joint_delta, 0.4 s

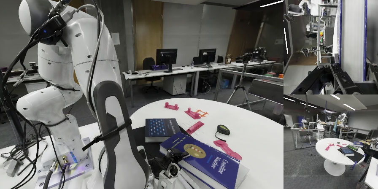R joints -45 25 -18 -141 118 99 104, 422 -371 158, 99 -2 -14, -14 -4 -99, 38. Camera 130 -607 563, 41 84 -36, 89 -45 -3

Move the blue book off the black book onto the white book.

R484567505543543480489462
